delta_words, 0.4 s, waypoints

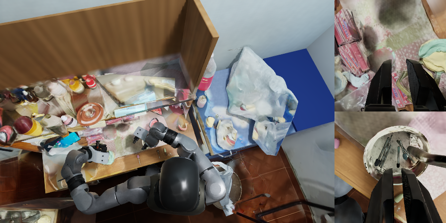R -71 1019 159, -12 99 5, 52 2 86, 8. L -278 961 122, 39 85 35, -17 43 -89, 15. Camera 1081, 1 95 30, 100 -1 0

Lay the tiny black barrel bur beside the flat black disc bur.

R down 16 away 4 tipaway 1 cw 1 tipright 1 close 1 L right 0 tipaway 0 open 1
